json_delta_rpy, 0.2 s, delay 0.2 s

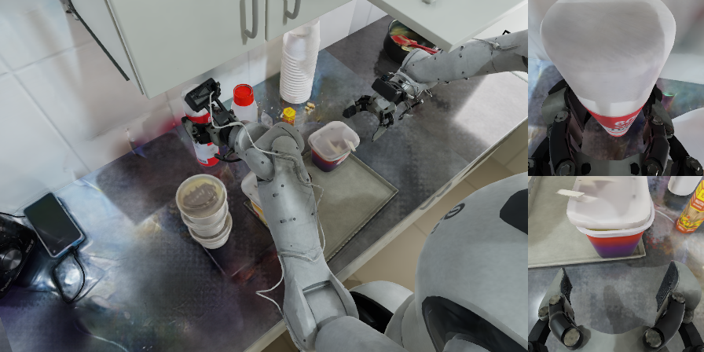R 432 -263 65, 11 92 -37, 99 -12 0, 107. L 665 89 189, 94 8 -32, 8 -100 0, 66. Camera 169 358 820, 37 -37 -85, -69 -72 1

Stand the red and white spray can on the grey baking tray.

{"right": {"grip": 0.90}, "left": {"position": {"x": -0.4, "y": -0.3, "z": 0.8}, "grip": 0.49}}
